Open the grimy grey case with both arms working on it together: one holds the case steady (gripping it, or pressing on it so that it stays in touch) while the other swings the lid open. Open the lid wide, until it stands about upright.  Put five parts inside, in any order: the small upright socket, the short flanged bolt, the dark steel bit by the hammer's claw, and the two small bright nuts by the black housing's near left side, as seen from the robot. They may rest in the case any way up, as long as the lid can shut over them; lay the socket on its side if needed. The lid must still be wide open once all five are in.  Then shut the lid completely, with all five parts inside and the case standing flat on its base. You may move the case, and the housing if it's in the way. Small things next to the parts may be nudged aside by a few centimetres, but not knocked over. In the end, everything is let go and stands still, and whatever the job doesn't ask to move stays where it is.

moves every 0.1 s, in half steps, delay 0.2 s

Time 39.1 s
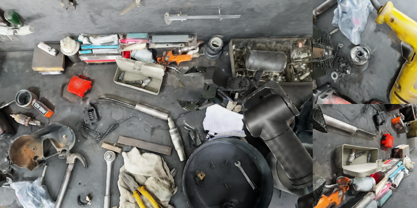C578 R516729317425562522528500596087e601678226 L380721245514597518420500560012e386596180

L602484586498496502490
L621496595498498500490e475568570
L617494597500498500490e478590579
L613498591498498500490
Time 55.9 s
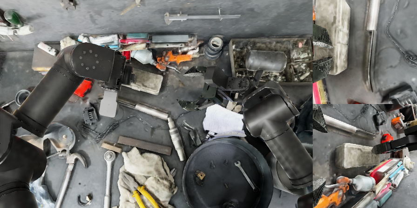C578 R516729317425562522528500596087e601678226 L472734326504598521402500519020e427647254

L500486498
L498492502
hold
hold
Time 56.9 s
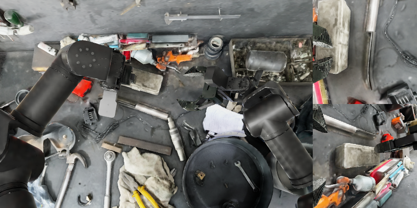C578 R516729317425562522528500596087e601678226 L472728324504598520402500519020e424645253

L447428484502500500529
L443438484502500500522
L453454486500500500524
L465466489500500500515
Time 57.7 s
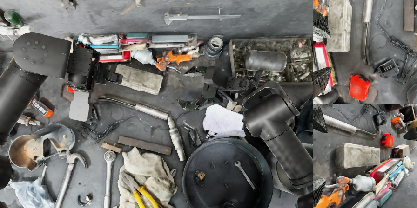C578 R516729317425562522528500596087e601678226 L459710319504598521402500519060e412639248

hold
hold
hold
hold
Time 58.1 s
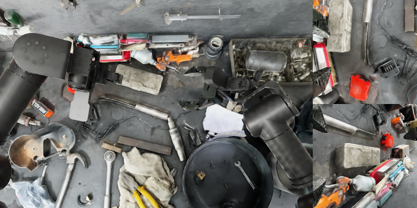C578 R516729317425562522528500596087e601678226 L459711319504598521402500519060e412639248

hold
hold
hold
hold
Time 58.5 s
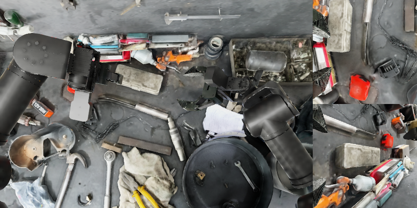C578 R516729317425562522528500596087e601678226 L459711319504598521402500519060e412639248

hold
hold
hold
hold
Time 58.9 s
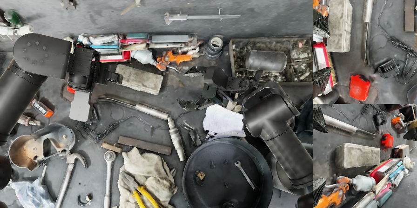C578 R516729317425562522528500596087e601678226 L459711319504598521402500519060e412639248

done
